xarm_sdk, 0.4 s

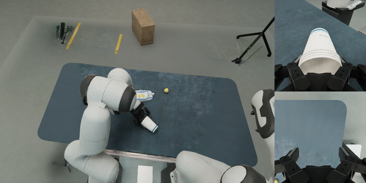R 256 -555 318, 0 0 -100, -100 -1 0, 85. L 313 -1 25, -48 -67 -56, -81 58 -1, 69. Camera -96 49 1130, 51 3 -86, 8 -100 1
right.set_servo_cartesian([255.5, -555.3, 317.6, -180.0, -0.1, -89.7])
right.set_gripper_position(850)
left.set_servo_cartesian([313.4, -1.1, 24.5, -179.5, -55.9, -126.1])
left.set_gripper_position(689)

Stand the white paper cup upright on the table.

right.set_servo_cartesian([255.5, -555.4, 317.7, -180.0, -0.1, -89.7])
left.set_servo_cartesian([315.1, -4.7, 86.4, -179.6, -49.3, -125.9])
left.set_gripper_position(690)
